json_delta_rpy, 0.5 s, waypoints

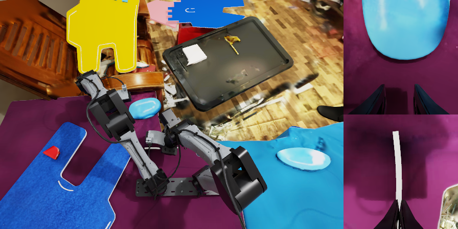R 159 78 56, 2 41 -91, 100 -8 -1, 4. L 369 289 61, 11 -33 -94, -96 -27 -2, 31. Camera -104 29 838, 48 1 -88, -2 -100 -2

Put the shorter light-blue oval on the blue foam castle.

{"right": {"position": {"x": -4.9, "y": 5.3, "z": -3.5}, "rotation": {"roll": 0.3, "pitch": -0.3, "yaw": 2.1}, "grip": 0.00}, "left": {"position": {"x": 0.6, "y": -15.8, "z": -3.5}, "rotation": {"roll": -2.0, "pitch": 1.1, "yaw": -3.0}, "grip": 0.33}}
